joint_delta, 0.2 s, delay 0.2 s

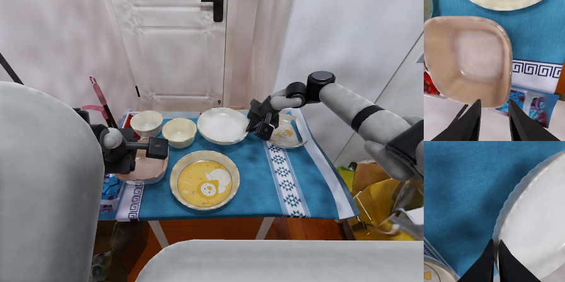R joints -41 20 -29 -64 -58 -62 -52, 583 -63 64, 10 45 -89, 20 87 46, 4. L joints -40 99 -59 -149 -2 42 -37, 382 265 132, 31 2 -95, -95 -5 -31, 27. Torso joints 560. Base. Camera 63 60 547, 69 0 -72, 1 -100 0

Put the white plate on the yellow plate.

R499508490489523508488496 L500500500500500500500501
